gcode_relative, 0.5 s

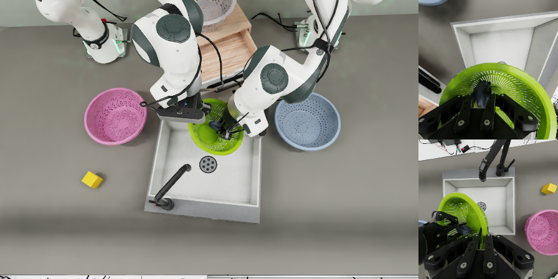R 511 -55 295, 12 1 -99, -12 -99 -2, 11. L 510 36 221, -5 -34 -94, 98 -18 1, 32. Camera 843 23 1026, -34 -3 -94, 1 100 -4

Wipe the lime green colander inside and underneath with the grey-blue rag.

T1 G91 G1 X0.1 Y0.3 Z-0.1 A0.0 B0.0 C0.0 S0.0
T2 G91 G1 X-9.4 Y-43.3 Z19.5 A-12.6 B1.7 C-1.5 S0.0
